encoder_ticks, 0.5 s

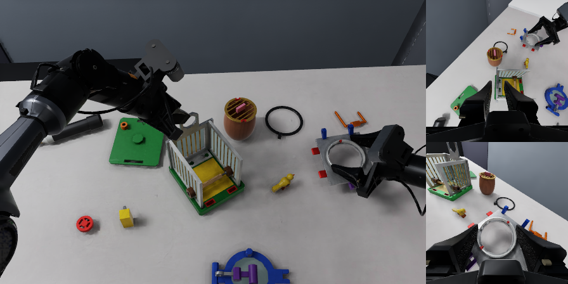R joints -19 118 -51 -87 -58 23, 410 -296 70, 62 62 -48, 75 -65 13, 78. L joints -27 115 -99 -34 53 56, 447 52 191, 33 -57 -75, -87 -50 0, 25. Camera -8 16 719, 59 -4 -81, -6 -100 0
1831,3395,1471,1060,1393,2308,78,1740,3354,924,1667,2647,2680,25

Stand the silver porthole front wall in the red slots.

1882,3297,1521,1050,1334,2090,38,1740,3354,924,1667,2647,2680,25
